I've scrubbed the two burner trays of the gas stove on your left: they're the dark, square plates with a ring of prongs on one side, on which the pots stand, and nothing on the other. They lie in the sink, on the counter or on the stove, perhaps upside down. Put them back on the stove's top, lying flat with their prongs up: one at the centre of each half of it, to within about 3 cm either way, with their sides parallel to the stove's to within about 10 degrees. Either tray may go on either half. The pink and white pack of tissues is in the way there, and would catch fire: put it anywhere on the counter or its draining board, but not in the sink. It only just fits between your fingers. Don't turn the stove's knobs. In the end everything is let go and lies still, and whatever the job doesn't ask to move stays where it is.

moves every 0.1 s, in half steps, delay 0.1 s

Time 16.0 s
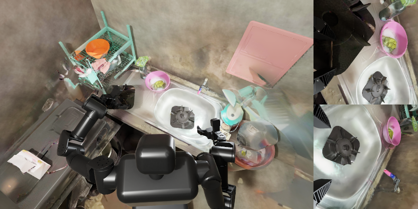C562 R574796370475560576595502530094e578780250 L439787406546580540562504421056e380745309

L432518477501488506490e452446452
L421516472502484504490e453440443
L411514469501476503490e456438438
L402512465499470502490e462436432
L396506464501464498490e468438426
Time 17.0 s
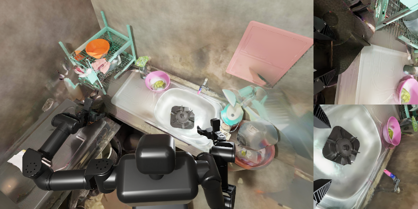C562 R574796370475560576595502530094e578780250 L391789389517578560595503468056e363716276

L384496440498450496490e503462434
L399496442498454496490e507470443
L415496452498462499490e508476453
L437498461498472499490e507484466
L462498474500482500490e504490479
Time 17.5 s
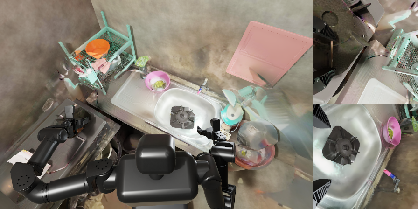C562 R574796370475560576595502530094e578780250 L366787376495579561600500508056e364707262

L484500488500492500490e502496489
L496502495
L495502497
L495502497
L495502497
L495502497
L495502497
L497502498
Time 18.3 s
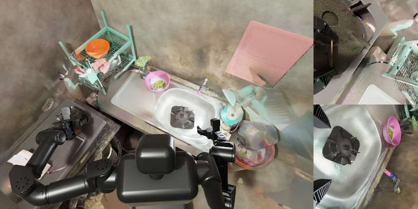C562 R574796370475560576595502530094e578780250 L363787374492579561599500513056e365707260

hold
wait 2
L486526492
L473552486
L464568478497496501490
L478544486
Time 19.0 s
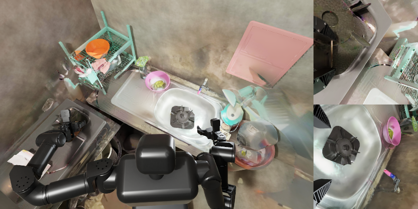C562 R574796370475560576595502530094e578780250 L359794372491579561599500514056e365707260

L496518495500500500529
L502502501503502499529
L503504499501500498526
L505508496498500499512
L507508497
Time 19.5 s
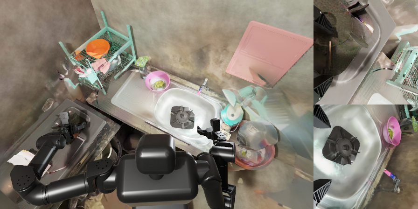C562 R574796370475560576595502530094e578780250 L356796372490578562599500515083e365707260

L507508497
L505506496
L504504498
L505460489
L505418480
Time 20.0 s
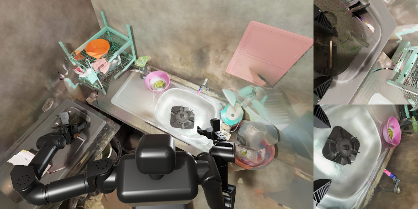C562 R574796370475560576595502530094e578780250 L357796371491579561599500515084e365707259

L500388486502500501510
L502390485502500501510
L499432494503500502508
L496474502
hold
